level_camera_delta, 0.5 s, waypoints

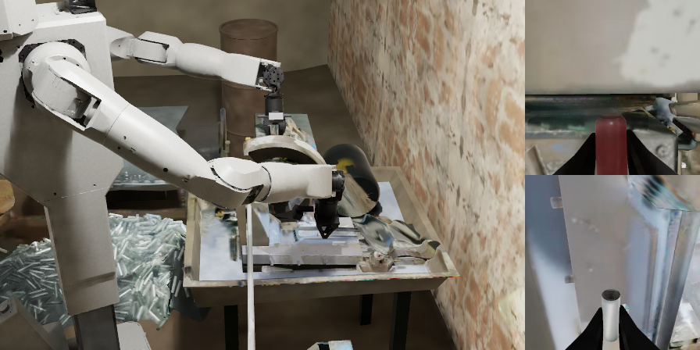R 191 1164 1653, -3 99 13, -2 -13 99, 12. L 38 943 1828, 2 93 -38, -100 0 -5, 24. Camera 1260, 0 50 87, 100 0 0

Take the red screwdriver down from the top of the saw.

R503536517499499500488 L500500500500500500488
